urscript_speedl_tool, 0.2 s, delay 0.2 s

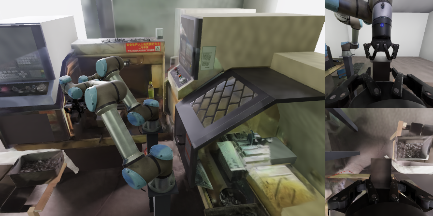R -644 755 1304, -2 99 17, -99 0 -14, 52. L -650 748 1350, 14 18 -97, -99 0 -14, 72. Camera 1223, 0 47 88, 100 0 0

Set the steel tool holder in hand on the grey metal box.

speedl(in_tool([0.000, 0.000, 0.000, 0.00, 0.00, 0.00]), a=5) # right
rq_move(220) # right
speedl(in_tool([0.000, -0.001, 0.010, 0.00, 0.00, 0.00]), a=5) # left
rq_move(44) # left
